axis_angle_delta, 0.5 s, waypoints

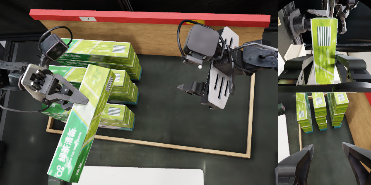R 210 -167 235, 13 76 -63, 98 -20 -5, 52. L 136 19 290, -26 -97 -1, 0 -1 100, 33. Camera -17 -214 850, 29 22 -93, 6 -98 -21

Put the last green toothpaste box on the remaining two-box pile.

right position: 0.2 -1.2 1.4; rotation: 0.08 -0.41 0.91 6.9; gripper: 5.3
left position: 0.0 0.0 0.0; rotation: -0.75 -0.59 0.30 0.1; gripper: 2.3
